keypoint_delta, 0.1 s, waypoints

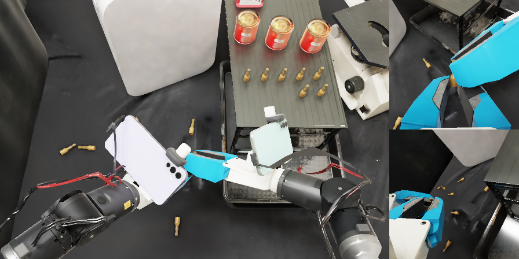R 12 707 240, -77 46 43, 63 66 42, 21. L -8 731 234, 49 72 49, 66 5 -75, 11. Camera 886, 1 92 40, 100 -2 0

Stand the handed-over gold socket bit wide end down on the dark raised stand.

R500500501506507506500498501 L500499501493502506507503490
